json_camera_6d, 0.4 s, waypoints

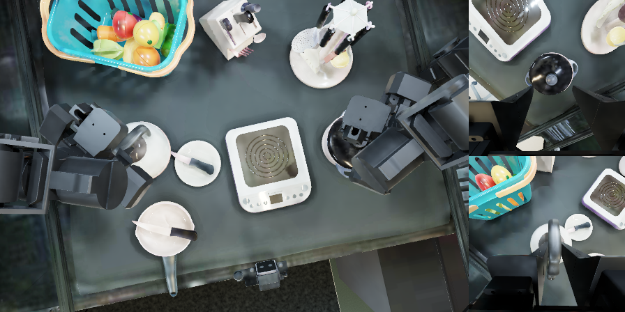R -195 -17 559, 25 -24 94, 76 65 -4, 16. L 243 -32 571, -1 4 100, 40 -92 4, 65. Camera 702, 0 -7 -100
{"right": {"position": [-0.195, -0.017, 0.559], "rotation": [0.599, -0.720, -0.350, 0.760, 0.649, -0.036], "gripper": 0.016}, "left": {"position": [0.243, -0.032, 0.571], "rotation": [-0.917, -0.399, 0.011, 0.399, -0.916, 0.042], "gripper": 0.065}}

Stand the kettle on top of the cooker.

{"right": {"position": [-0.047, -0.006, 0.520], "rotation": [0.842, -0.418, -0.341, 0.424, 0.904, -0.063], "gripper": 0.000}, "left": {"position": [0.243, -0.032, 0.571], "rotation": [-0.917, -0.399, 0.012, 0.399, -0.916, 0.042], "gripper": 0.065}}
